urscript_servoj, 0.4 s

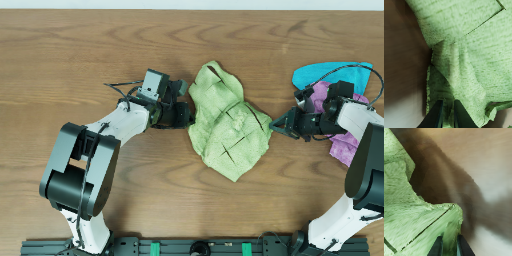R joints -15 110 58 -38 -46 -2, 333 -214 36, 21 69 -69, -13 -68 -72, 10. L joints -21 110 61 -15 34 -21, 351 23 40, 15 -64 -75, -17 -77 62, 9. Camera 20 36 908, 33 -2 -94, -1 -100 2
servoj([-0.2575, 1.9138, 1.0161, -0.6562, -0.8031, -0.0365]) # right
rq_move(227) # right
servoj([-0.3659, 1.9243, 1.0599, -0.2665, 0.6012, -0.3596]) # left
rq_move(228) # left

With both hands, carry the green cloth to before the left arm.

servoj([-0.2635, 1.8390, 1.0562, -0.7591, -0.8133, -0.0354]) # right
rq_move(255) # right
servoj([-0.3634, 1.8254, 1.1026, -0.4424, 0.5870, -0.3452]) # left
rq_move(255) # left
